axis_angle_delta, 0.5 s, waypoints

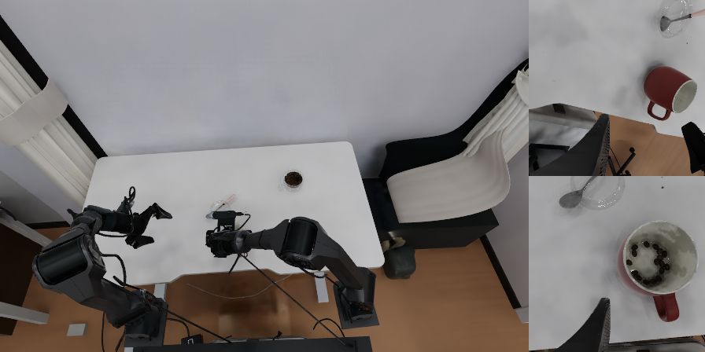R 231 56 159, 43 -1 -90, -6 -100 -2, 98. L 257 285 222, 22 -53 -82, 50 -66 56, 99. Camera -163 -49 1139, 54 -2 -84, -7 -100 -2

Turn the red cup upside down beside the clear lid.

right position: 4.4 -0.3 -9.6; rotation: -0.85 -0.40 -0.34 0.9; gripper: 9.9
left position: 0.0 0.0 0.0; rotation: 0.86 -0.43 -0.28 0.1; gripper: 10.0
